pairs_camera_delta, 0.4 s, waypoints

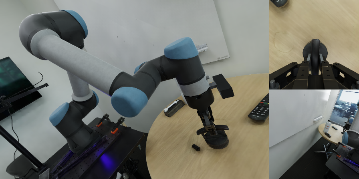R 253 126 428, 48 82 31, -28 48 -83, 16. Camera 455, -48 -82 -31

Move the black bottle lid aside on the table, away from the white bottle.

position x=-115 y=+70 z=+1 rotation rx=-9.1 ry=-15.6 rz=-5.7 grip=-16
